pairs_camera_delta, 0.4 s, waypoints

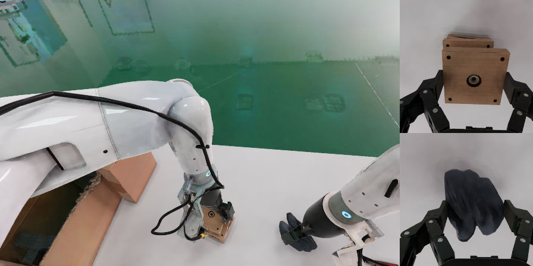R 271 287 579, 0 60 80, -93 29 -22, 73. L 34 241 601, 14 66 74, -91 -21 36, 79. Camera 712, -12 -65 -75

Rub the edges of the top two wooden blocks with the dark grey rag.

R: position x=-34 y=-28 z=-21 rotation rx=+5.3 ry=-5.0 rz=+15.0 grip=-41 | L: position x=-15 y=-11 z=-11 rotation rx=-3.5 ry=-9.5 rz=-13.0 grip=-41
